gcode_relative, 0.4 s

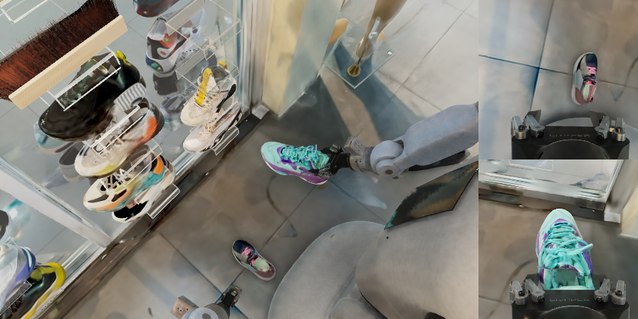R 338 -291 215, 60 10 -79, 21 -98 4, 78. L 243 233 268, 1 -34 -94, 20 -92 33, 75. Camera 190 265 1355, 28 -31 -91, -75 -67 0

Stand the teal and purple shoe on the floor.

T1 G91 G1 X-14.4 Y-8.5 Z-25.2 A0.3 B-0.1 C-6.0 S37.8
T2 G91 G1 X0.0 Y0.0 Z0.0 A0.0 B0.0 C0.0 S75.7
